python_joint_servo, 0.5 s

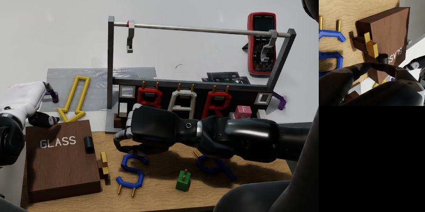R joints -60 -19 74 17 -42 -12 -22, 394 150 84, 9 68 -73, 5 73 69, 0, tips -6 97 165, -5 127 173, -16 96 119, -34 97 119, -51 98 109. L joints -68 65 -98 -2 -25 16 41, 518 281 85, 41 -43 -80, 90 8 42, 44, tips -14 87 171, -15 153 177, 1 103 122, 22 107 121, 38 110 118. Camera -115 202 719, 70 -17 -70, -14 -98 10
right.servo_j([-1.052, -0.323, 1.289, 0.292, -0.733, -0.204, -0.384])
right.gripper.move(0.000)
right.move_thumb(-0.006, 0.097, 0.165)
right.move_index(-0.005, 0.127, 0.173)
right.move_middle(-0.016, 0.096, 0.119)
right.move_ring(-0.034, 0.097, 0.119)
right.move_little(-0.051, 0.098, 0.109)
left.servo_j([-1.182, 1.143, -1.716, -0.034, -0.434, 0.283, 0.709])
left.gripper.move(0.044)
left.move_thumb(-0.014, 0.087, 0.171)
left.move_index(-0.015, 0.153, 0.177)
left.move_middle(0.001, 0.103, 0.122)
left.move_ring(0.022, 0.107, 0.121)
left.move_little(0.038, 0.110, 0.118)

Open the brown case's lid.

right.servo_j([-1.072, -0.341, 1.335, 0.283, -0.714, -0.173, -0.406])
right.move_index(-0.005, 0.126, 0.173)
left.servo_j([-1.378, 1.187, -1.976, -0.446, -0.638, 0.453, 0.827])
left.gripper.move(0.050)
left.move_thumb(-0.014, 0.088, 0.171)
left.move_index(-0.015, 0.152, 0.177)
